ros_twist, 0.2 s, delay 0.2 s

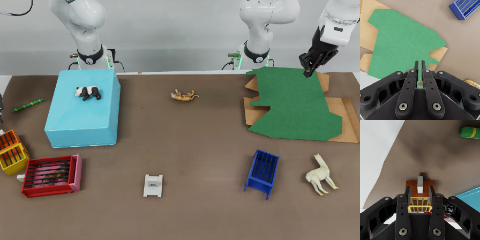R 448 -682 65, 47 33 -82, -58 82 0, 39. L 435 421 288, 0 0 -100, 34 -94 0, 8. Camera 1052 -30 889, -59 4 -81, 4 100 2

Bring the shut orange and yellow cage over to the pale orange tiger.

right_twist: {linear: {x: 0.001, y: 0.001, z: 0.002}, angular: {x: 0.00, y: 0.00, z: 0.00}}
right_gripper: {position: 0.038}
left_twist: {linear: {x: 0.000, y: 0.000, z: 0.000}, angular: {x: 0.00, y: 0.00, z: 0.00}}
left_gripper: {position: 0.009}
